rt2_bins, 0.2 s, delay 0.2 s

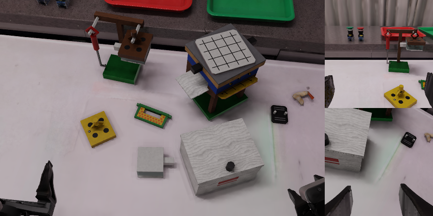R 206 -226 173, 69 25 -68, 49 -85 18, 51. L 179 292 201, 100 2 -5, 2 -100 -1, 100. Camera 2 15 752, 51 6 -86, 11 -99 0

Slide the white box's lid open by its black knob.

0 132 143 125 125 142 152 126 128 128 128 128 128 128 0
